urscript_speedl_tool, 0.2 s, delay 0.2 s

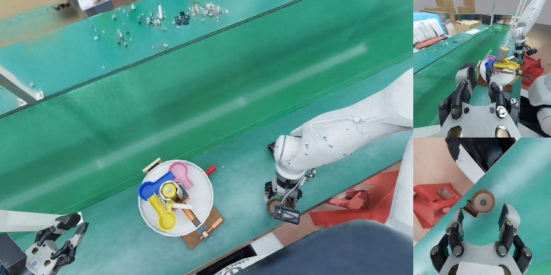R 241 849 62, 1 87 -50, -95 16 26, 82. L -283 581 1, 60 11 79, 80 -6 -59, 19. Camera 910, 0 95 33, 100 0 0

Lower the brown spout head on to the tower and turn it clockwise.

speedl(in_tool([0.000, 0.000, 0.000, 0.00, 0.00, 0.00]), a=5) # right
rq_move(80) # right
speedl(in_tool([0.001, -0.021, -0.018, -0.08, 0.04, 0.15]), a=5) # left
rq_move(213) # left
